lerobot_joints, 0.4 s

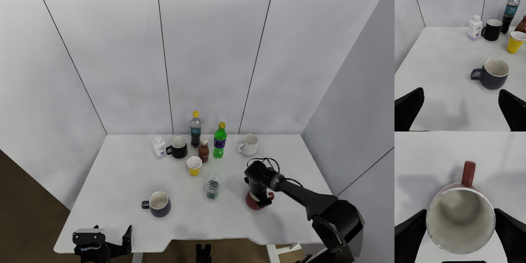R joints 30 94 -63 -19 67 114, 276 -226 76, 8 -28 -96, -97 -26 -1, 88. L joints -2 1 -30 2 62 -1, 112 308 196, 86 -2 -52, -3 -100 0, 100. Camera -96 57 845, 70 -3 -71, -3 -100 1
{"right_j1.pos": 29.6, "right_j2.pos": 94.4, "right_j3.pos": -62.5, "right_j4.pos": -18.9, "right_j5.pos": 67.5, "right_j6.pos": 113.6, "right_grip.pos": 88, "left_j1.pos": -2.3, "left_j2.pos": 1.1, "left_j3.pos": -29.7, "left_j4.pos": 1.9, "left_j5.pos": 62.5, "left_j6.pos": -1.0, "left_grip.pos": 100}

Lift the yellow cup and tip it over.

{"right_j1.pos": 31.2, "right_j2.pos": 87.0, "right_j3.pos": -63.0, "right_j4.pos": -17.9, "right_j5.pos": 68.3, "right_j6.pos": 112.4, "right_grip.pos": 100, "left_j1.pos": -8.1, "left_j2.pos": 15.0, "left_j3.pos": -31.0, "left_j4.pos": 3.4, "left_j5.pos": 55.8, "left_j6.pos": -6.7, "left_grip.pos": 90}
